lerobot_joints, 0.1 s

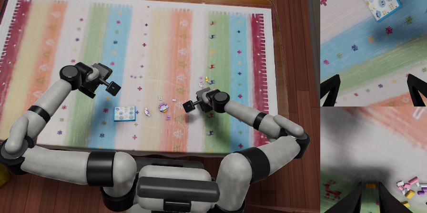R joints -47 49 -75 -108 -25 27 -62, 380 -147 12, -1 -1 -100, 91 42 -1, 21. L joints -60 82 -64 -112 -11 -7 -70, 388 306 184, 0 0 -100, -88 48 0, 89. Camera -4 39 1221, 29 1 -96, 5 -100 0
{"right_j1.pos": -47.2, "right_j2.pos": 49.2, "right_j3.pos": -74.9, "right_j4.pos": -107.7, "right_j5.pos": -25.3, "right_j6.pos": 27.0, "right_j7.pos": -62.5, "right_grip.pos": 24, "left_j1.pos": -60.2, "left_j2.pos": 82.1, "left_j3.pos": -63.5, "left_j4.pos": -111.9, "left_j5.pos": -11.0, "left_j6.pos": -7.3, "left_j7.pos": -70.0, "left_grip.pos": 98}

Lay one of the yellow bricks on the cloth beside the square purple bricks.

{"right_j1.pos": -47.2, "right_j2.pos": 49.2, "right_j3.pos": -74.9, "right_j4.pos": -107.7, "right_j5.pos": -25.3, "right_j6.pos": 27.0, "right_j7.pos": -62.4, "right_grip.pos": 19, "left_j1.pos": -60.2, "left_j2.pos": 82.1, "left_j3.pos": -63.5, "left_j4.pos": -111.9, "left_j5.pos": -11.0, "left_j6.pos": -7.3, "left_j7.pos": -70.0, "left_grip.pos": 100}
